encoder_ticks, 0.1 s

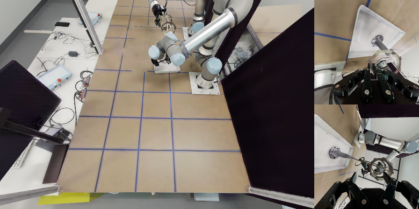R joints 81 -79 104 -46 -31 -267, 400 -66 294, -34 93 -18, -30 7 95, 87. L joints -70 -92 -118 -102 64 7, 334 228 168, -42 -63 -66, 50 -76 41, 12. Camera 454 1085 914, -2 -47 -88, -100 -1 3
2974,1150,3232,1523,1697,-986,87,1252,1002,700,887,2777,2128,12

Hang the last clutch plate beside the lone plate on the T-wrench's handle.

2974,1150,3232,1523,1697,-986,87,1258,999,708,865,2768,2146,0
